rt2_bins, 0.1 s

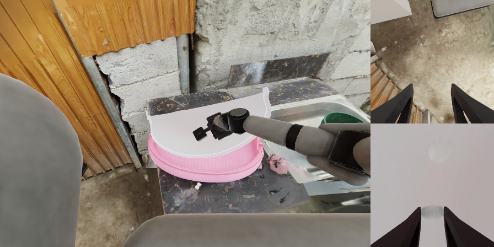R 585 -68 57, 32 3 -95, 85 43 31, 26. L 300 392 174, -4 -17 -99, -97 22 0, 44. Base. Camera 65 60 663, 69 0 -72, 0 -100 -1

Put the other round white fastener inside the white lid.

0 130 127 126 129 127 127 186 128 128 128 128 128 128 127 128 128 128
